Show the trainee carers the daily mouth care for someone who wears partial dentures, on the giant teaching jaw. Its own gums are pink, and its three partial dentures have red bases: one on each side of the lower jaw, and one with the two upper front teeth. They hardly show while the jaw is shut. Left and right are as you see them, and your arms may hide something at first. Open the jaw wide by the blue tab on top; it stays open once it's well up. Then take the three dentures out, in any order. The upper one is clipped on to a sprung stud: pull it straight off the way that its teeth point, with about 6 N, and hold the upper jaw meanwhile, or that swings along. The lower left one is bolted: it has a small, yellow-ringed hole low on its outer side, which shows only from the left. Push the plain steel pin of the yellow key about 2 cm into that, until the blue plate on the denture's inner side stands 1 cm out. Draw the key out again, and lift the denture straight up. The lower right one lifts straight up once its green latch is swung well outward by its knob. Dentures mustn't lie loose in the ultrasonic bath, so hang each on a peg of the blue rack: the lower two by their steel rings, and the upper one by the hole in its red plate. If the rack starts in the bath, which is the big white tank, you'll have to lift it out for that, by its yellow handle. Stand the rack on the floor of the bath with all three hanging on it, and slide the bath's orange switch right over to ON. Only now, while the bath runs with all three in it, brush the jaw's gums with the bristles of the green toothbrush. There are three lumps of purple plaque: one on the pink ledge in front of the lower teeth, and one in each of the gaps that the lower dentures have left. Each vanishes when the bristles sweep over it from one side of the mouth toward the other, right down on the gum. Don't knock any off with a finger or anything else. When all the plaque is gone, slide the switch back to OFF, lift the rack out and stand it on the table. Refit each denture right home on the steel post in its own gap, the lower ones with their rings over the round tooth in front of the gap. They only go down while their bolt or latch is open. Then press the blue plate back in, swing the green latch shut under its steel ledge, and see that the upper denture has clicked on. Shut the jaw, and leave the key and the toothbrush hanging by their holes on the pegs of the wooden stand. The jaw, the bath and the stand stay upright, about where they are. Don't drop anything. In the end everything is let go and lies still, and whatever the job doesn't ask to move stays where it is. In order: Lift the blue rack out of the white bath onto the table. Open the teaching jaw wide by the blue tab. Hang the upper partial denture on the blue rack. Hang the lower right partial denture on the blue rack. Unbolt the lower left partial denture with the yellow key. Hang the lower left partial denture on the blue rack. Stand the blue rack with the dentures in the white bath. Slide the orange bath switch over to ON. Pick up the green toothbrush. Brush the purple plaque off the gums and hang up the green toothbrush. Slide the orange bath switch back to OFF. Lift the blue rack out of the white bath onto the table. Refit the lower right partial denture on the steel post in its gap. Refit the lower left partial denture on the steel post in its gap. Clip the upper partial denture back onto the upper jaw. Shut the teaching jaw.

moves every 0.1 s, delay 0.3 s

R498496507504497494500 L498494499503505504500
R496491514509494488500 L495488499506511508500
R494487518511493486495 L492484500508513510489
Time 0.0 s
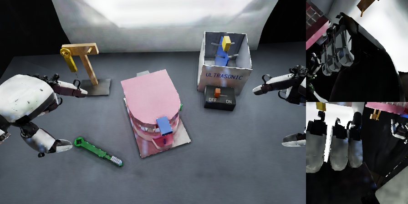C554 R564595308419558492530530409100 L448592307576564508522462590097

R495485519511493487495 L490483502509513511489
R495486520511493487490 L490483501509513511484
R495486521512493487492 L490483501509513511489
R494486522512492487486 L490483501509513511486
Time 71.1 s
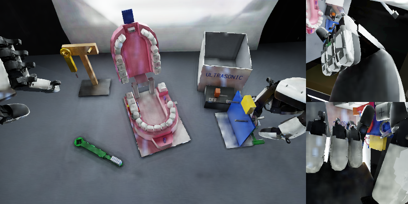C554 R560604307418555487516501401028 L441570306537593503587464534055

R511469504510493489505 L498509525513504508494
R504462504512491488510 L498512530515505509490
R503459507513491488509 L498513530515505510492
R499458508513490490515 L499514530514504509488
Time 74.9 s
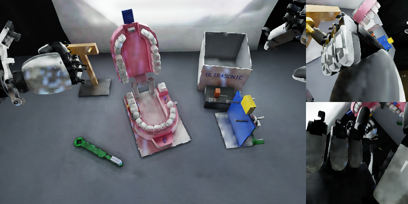C554 R559562318458590514567541439053 L435587351501574568600501498028

L501502501500500500474
L501501500499500500486
L501500500500500500489
L501501499500500500489
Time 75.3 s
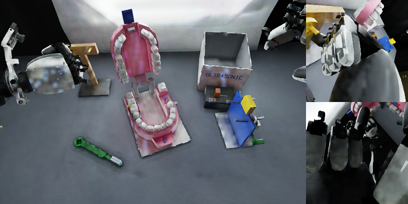C554 R559562318458590514567541439053 L436589353501574568600500498015

L500501499500500500489
L500496500
L500493500
L500495500
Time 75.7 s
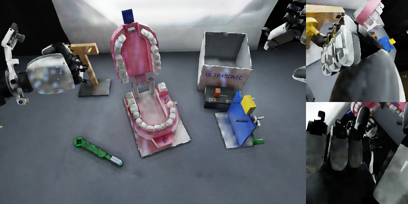C554 R559562318458590514567541439053 L436589353501574568600500498015

L499496500
L499498500
hold
hold
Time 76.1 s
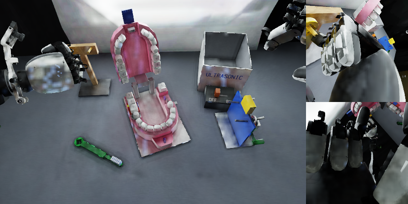C554 R559562318458590514567541439053 L436588352501574567600501498015

hold
L500498496
L500497491
L500495487
L498495487
L498494485
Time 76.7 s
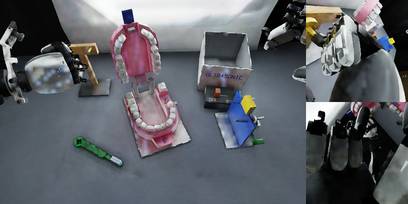C554 R559562318458590514567541439054 L437588351501574568600501498015

L498493483
L500497483496495496490
L502500484493491492490
L505504488491488490490
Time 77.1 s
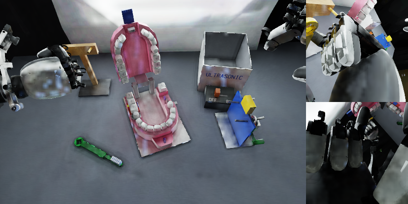C554 R559562318458590514567541439054 L437586345501573568600501498015

L506507491490487490490
L506509492490486490490
L507509492490486489490
L507509492490486489490
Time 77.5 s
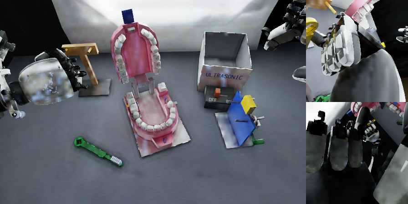C554 R559562318458590514567541439054 L438588340501581559598489514015

L507508493490486489490
L507508493490485489490
L507508493490485489490
L508509493490486488490
